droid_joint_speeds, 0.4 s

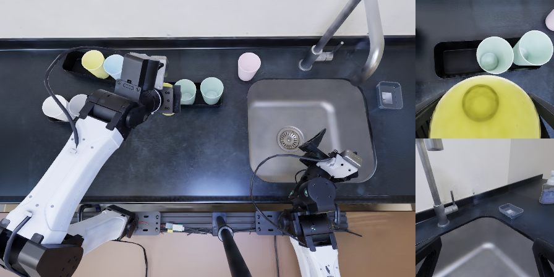R joints 7 7 3 -2 45 9, 217 -346 181, 78 -62 -9, -63 -78 -6, 94. L joints -21 83 72 -45 -1 -13, 355 114 192, 51 -18 -84, -15 -98 12, 74. Camera 91 -3 763, 24 0 -97, 0 -100 -1

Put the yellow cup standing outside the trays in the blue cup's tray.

[0.00, 0.00, 0.00, 0.00, 0.00, 0.00, 0.00, 0.33, 0.14, 0.14, 0.00, -0.05, -0.08, 0.27]
